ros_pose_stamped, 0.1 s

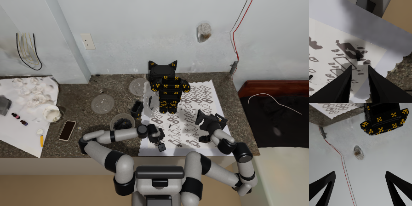R 275 -243 425, 93 0 -36, 10 96 27, 89. L 281 8 58, 0 1 -100, -38 93 1, 29. Camera -121 22 1140, 54 -1 -84, -1 -100 0
right_pose: {position: {x: 0.2746, y: -0.2433, z: 0.4246}, orientation: {x: 0.119, y: 0.815, z: 0.082, w: 0.561}}
right_gripper: {position: 0.0890}
left_pose: {position: {x: 0.2809, y: 0.0075, z: 0.0576}, orientation: {x: 0.192, y: -0.981, z: -0.005, w: 0.001}}
left_gripper: {position: 0.0287}

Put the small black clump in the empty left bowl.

left_pose: {position: {x: 0.2850, y: 0.0061, z: 0.0526}, orientation: {x: 0.195, y: -0.981, z: -0.002, w: 0.000}}
